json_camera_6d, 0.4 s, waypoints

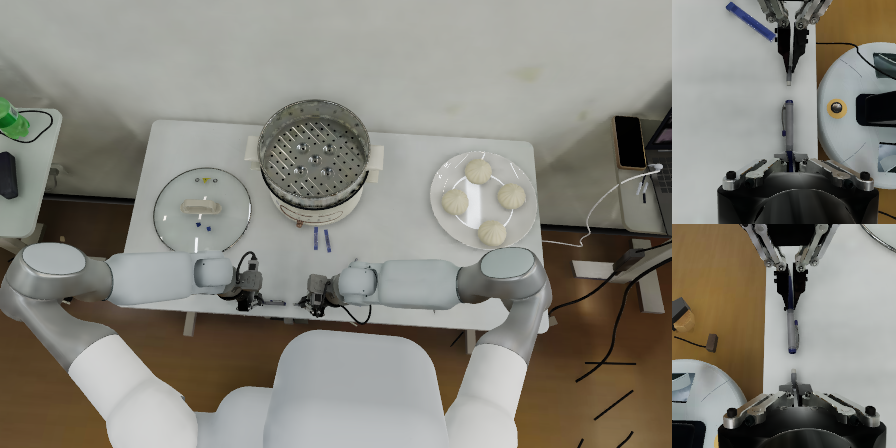R -96 219 1379, -52 28 81, 7 -93 36, 5. L -204 214 1379, 25 35 90, -6 94 -35, 8. Camera 1381, 1 -35 -93
{"right": {"position": [-0.096, 0.219, 1.379], "rotation": [-0.852, -0.246, -0.462, 0.072, -0.929, 0.362], "gripper": 0.005}, "left": {"position": [-0.204, 0.214, 1.379], "rotation": [0.966, -0.037, -0.255, -0.057, 0.935, -0.350], "gripper": 0.008}}

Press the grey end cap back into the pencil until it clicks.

{"right": {"position": [-0.112, 0.218, 1.376], "rotation": [-0.857, -0.235, -0.459, 0.065, -0.932, 0.356], "gripper": 0.000}, "left": {"position": [-0.204, 0.214, 1.379], "rotation": [0.966, -0.037, -0.255, -0.056, 0.935, -0.350], "gripper": 0.000}}
